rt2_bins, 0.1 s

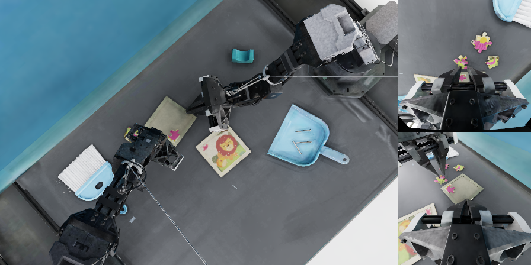R 189 -44 16, 44 73 -52, 86 -51 0, 0. L 165 92 30, 1 -3 -100, 97 22 0, 15. Camera -37 123 1396, 12 -10 -99, -67 -74 0

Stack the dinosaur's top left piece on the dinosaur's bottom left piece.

0 128 128 128 128 128 128 255 130 121 127 128 128 128 199
